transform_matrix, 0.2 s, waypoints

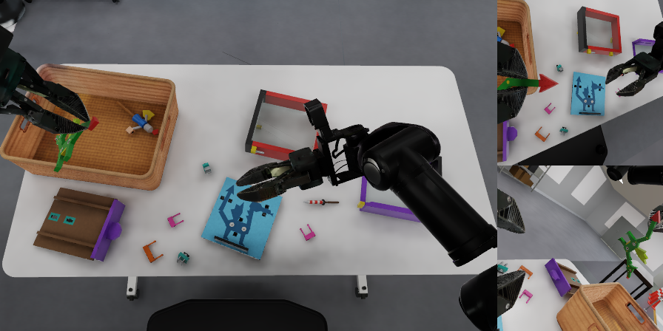R 384 4 175, -28 94 -20, 70 6 -71, 48. L 440 271 339, -1 -53 -85, -97 22 -12, 9. Camera 146 -6 872, 39 -1 -92, 2 -100 2
right matrix: 0.651 0.704 -0.283 0.384 0.343 0.060 0.937 0.004 0.677 -0.707 -0.202 0.175; gripper: 0.048
left matrix: -0.249 -0.968 -0.015 0.440 -0.818 0.218 -0.532 0.271 0.519 -0.120 -0.847 0.339; gripper: 0.009

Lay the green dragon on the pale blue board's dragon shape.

right matrix: 0.747 0.625 -0.227 0.385 0.262 0.038 0.964 0.034 0.612 -0.780 -0.135 0.177
left matrix: -0.147 -0.989 -0.009 0.432 -0.761 0.119 -0.638 0.265 0.632 -0.087 -0.770 0.337; gripper: 0.000
